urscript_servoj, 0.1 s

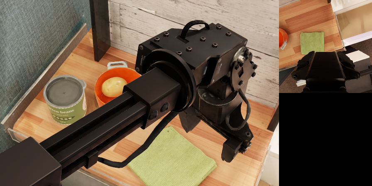R joints -14 -12 27 -2 70 3, 240 -73 164, 8 -6 -99, -29 -96 3, 50. Camera -21 -115 595, 52 28 -81, 47 -88 0
servoj([-0.2491, -0.2067, 0.4778, -0.0393, 1.2289, 0.0459])
rq_move(0)

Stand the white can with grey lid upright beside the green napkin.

servoj([-0.2237, -0.2132, 0.4883, -0.0380, 1.2228, 0.0361])
rq_move(104)
